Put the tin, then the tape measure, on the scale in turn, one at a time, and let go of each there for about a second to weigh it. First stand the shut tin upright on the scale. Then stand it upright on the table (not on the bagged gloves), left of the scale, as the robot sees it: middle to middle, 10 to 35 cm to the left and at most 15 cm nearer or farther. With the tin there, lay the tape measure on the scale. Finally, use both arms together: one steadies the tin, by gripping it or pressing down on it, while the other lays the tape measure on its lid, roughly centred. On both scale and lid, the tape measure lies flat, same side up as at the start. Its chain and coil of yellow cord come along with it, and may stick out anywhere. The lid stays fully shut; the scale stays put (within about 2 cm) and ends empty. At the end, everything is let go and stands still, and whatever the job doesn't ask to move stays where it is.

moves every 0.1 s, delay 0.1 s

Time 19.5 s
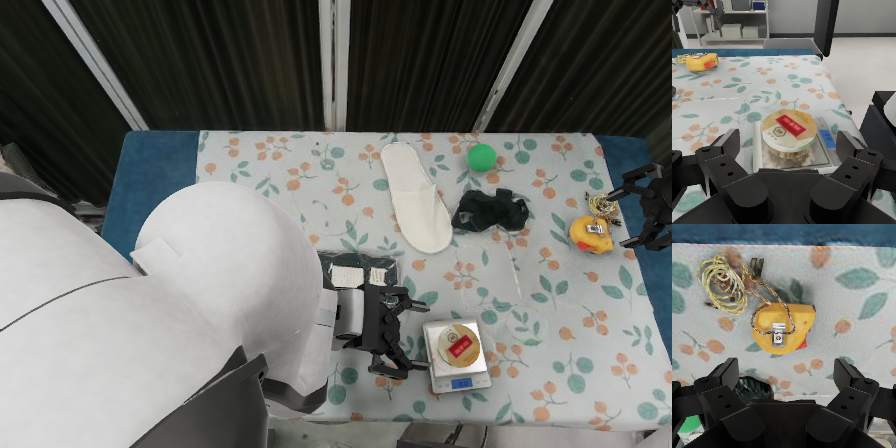C566 R632696337466594500505502400085e584566269 L543696283591540493493499400085e469557257

R500522507498503500500 L515515500
R502511505 L509510500
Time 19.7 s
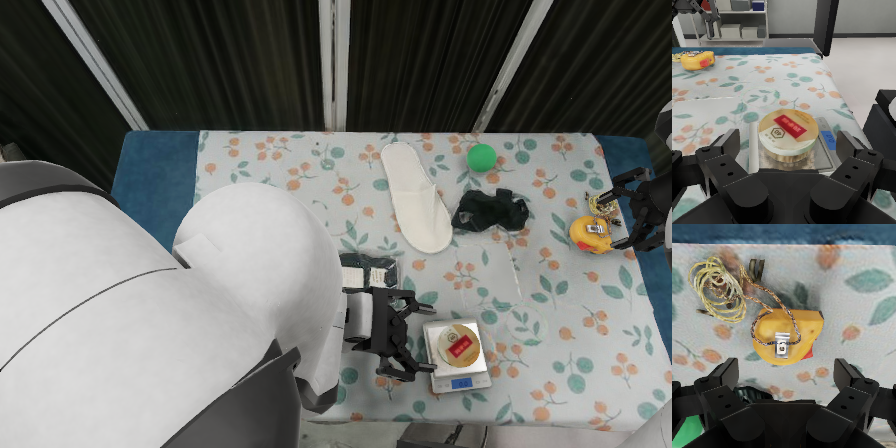C566 R631701338466594499505500400085e585569272 L546698283591540493493499400085e472559258

R504505504 L505507500
R504502504 L503505500
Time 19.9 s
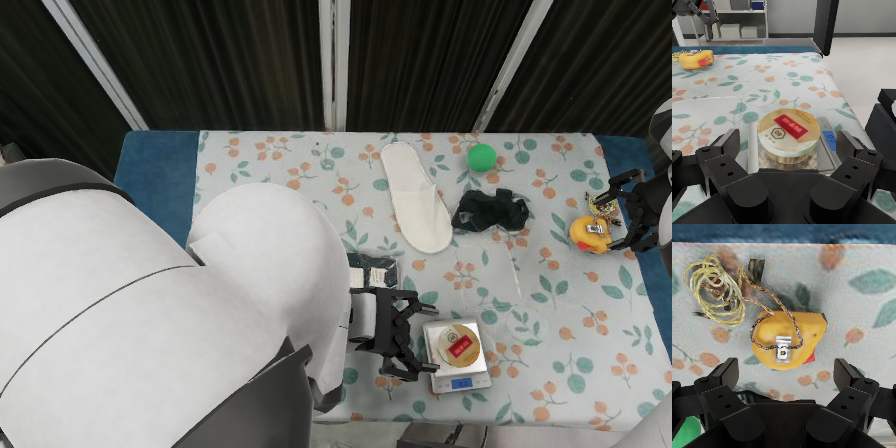C566 R631702338466594498505500400085e585570273 L547699283591540493492499400085e473560259

R503503503 L503505499
R502504502 L503505499
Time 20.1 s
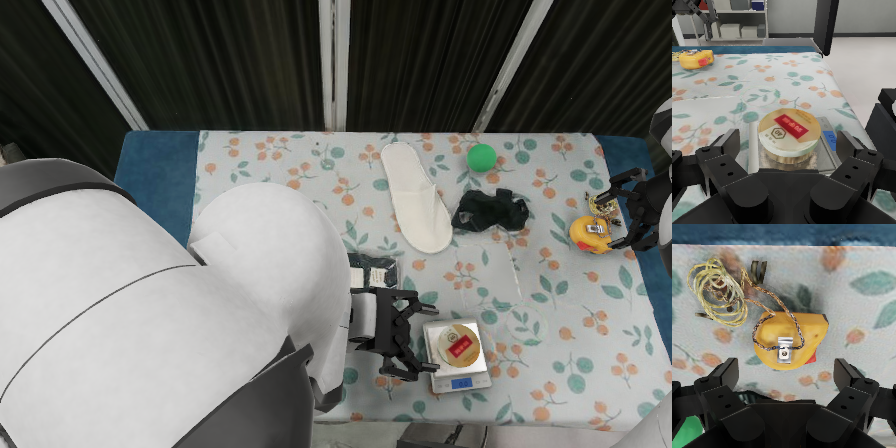C566 R632702339466594499505500400085e585570273 L547699283591540493492500400085e473560259

R502504501 L503505499
R502503501 L502504499
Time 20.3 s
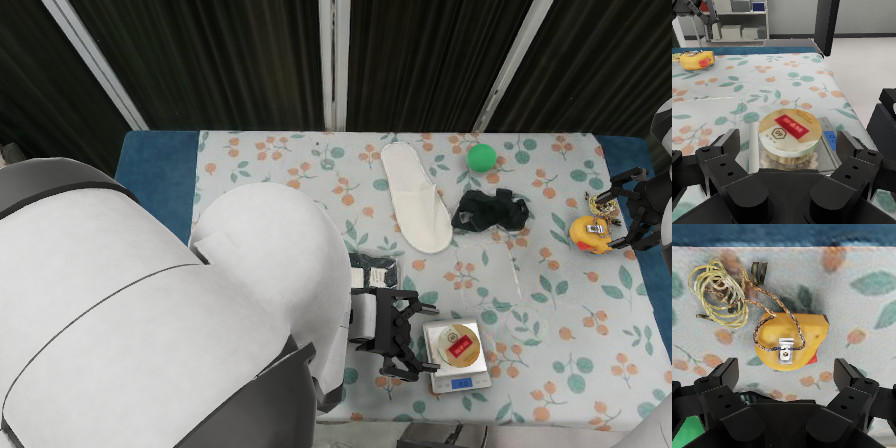C566 R632702339466594499504500400085e585570273 L547699283592539493493500400085e474561260

R501502501 L502503499
hold
